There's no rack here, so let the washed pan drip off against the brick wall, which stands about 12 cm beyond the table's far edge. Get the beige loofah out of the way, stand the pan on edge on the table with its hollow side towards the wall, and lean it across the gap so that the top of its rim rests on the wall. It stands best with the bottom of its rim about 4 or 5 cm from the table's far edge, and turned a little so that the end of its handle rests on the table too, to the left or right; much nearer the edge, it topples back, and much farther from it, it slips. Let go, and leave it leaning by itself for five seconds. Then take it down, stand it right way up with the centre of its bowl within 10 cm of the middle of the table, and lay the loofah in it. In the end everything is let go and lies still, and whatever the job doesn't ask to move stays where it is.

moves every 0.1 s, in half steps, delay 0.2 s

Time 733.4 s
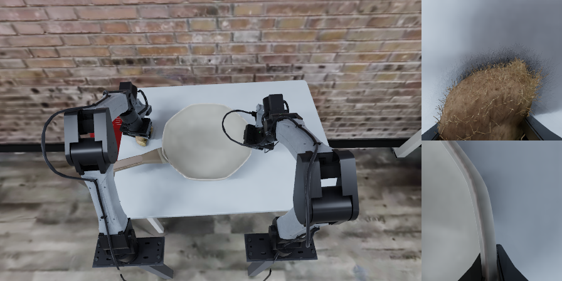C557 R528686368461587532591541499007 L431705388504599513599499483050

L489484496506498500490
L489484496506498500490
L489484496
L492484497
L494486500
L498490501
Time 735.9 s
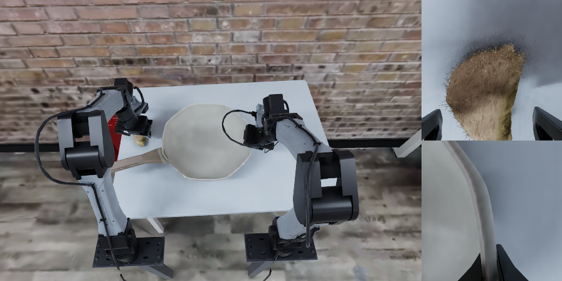C557 R528686368461587532591541500007 L429694386503599513599499485078

L484464567528492478500
L477464581535490470500
L479460585536490466500
L482458582535494464500
L482458580535494464500
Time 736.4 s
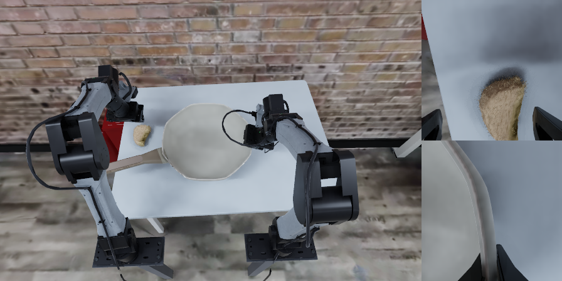C557 R528686368461587532591541500007 L423684398511594534599492490078

L493478556523498472500
L492482552522498470500
L488478556523498469500
L487484549519498473500
R498498501494504505493 L481478545520498472500
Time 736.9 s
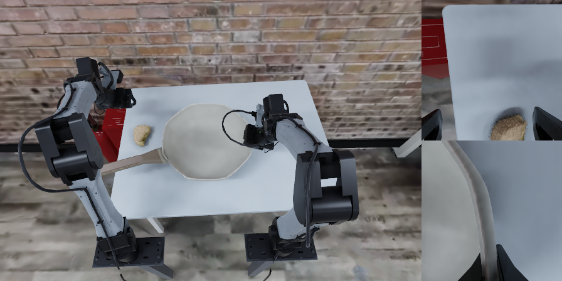C557 R528686368461587532591541500007 L418674410521580556598481490078

R501498504489510509493 L480470550525500471500
R500498506491512511493 L483474544522500473500
R499502508483518517493 L479468540522502473500
R499506508476524521493 L477462541525502473500
R499508508476524521493 L479466537523502475500
